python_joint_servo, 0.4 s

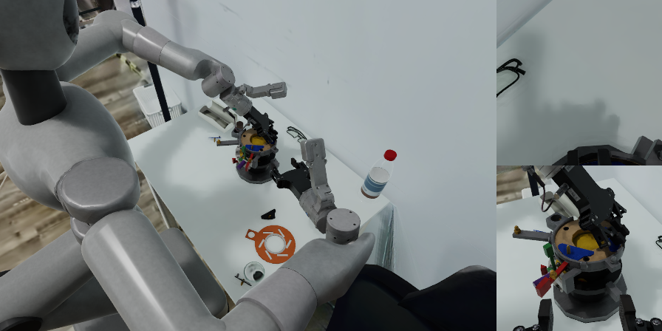R joints 80 87 -100 -96 72 -11 59, 400 -245 268, 31 90 -31, 95 -32 -1, 49. L joints -83 23 99 -87 -102 32 24, 527 -69 163, 48 -47 -74, -70 -71 -1, 14. Camera 21 -565 878, 39 49 -78, 78 -63 0
right.servo_j([1.400, 1.519, -1.749, -1.668, 1.263, -0.185, 1.022])
right.gripper.move(0.049)
left.servo_j([-1.453, 0.395, 1.736, -1.519, -1.778, 0.561, 0.416])
left.gripper.move(0.014)

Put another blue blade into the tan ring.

right.gripper.move(0.050)
left.servo_j([-1.456, 0.398, 1.732, -1.527, -1.781, 0.562, 0.418])
left.gripper.move(0.013)
